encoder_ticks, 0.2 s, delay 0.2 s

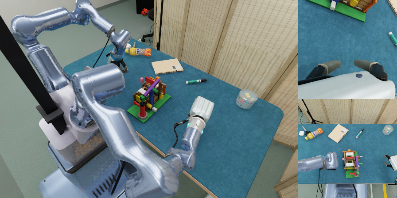R joints -11 -87 58 -82 -146 39 32, 378 -322 164, 29 50 -82, 89 18 42, 26, tips -6 72 133, -4 121 140, -12 86 85, -30 85 81, -49 91 78. L joints -87 -87 -30 -74 -79 91 25, 390 181 111, 24 -43 -87, 7 90 -43, 29, tips -8 69 135, -6 122 142, 5 86 86, 23 87 81, 41 93 79. Camera -130 -521 780, 49 47 -73, 68 -73 0
1918,1053,2711,1116,392,2488,2418,26,-6,72,133,-4,121,140,-12,86,85,-30,85,81,-49,91,78,1053,1053,1708,1208,1149,3085,2330,29,-8,69,135,-6,122,142,5,86,86,23,87,81,41,93,79

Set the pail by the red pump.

1918,1053,2711,1116,392,2488,2418,30,-6,72,133,-4,121,140,-12,86,85,-30,85,81,-49,91,78,1044,1040,1626,1246,1024,3135,2219,0,-8,68,135,-6,122,142,5,86,86,23,87,81,41,93,79
